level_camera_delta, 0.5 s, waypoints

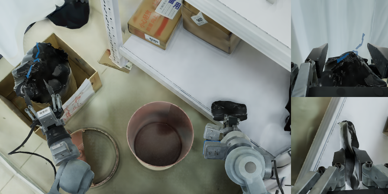R 254 1166 280, 5 79 61, 5 -61 79, 12. L -328 1070 352, -45 -1 89, 89 0 45, 60. Camera 1455, 0 96 29, 100 0 0

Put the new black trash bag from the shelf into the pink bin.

R494489499499495501488 L500500500500500500501
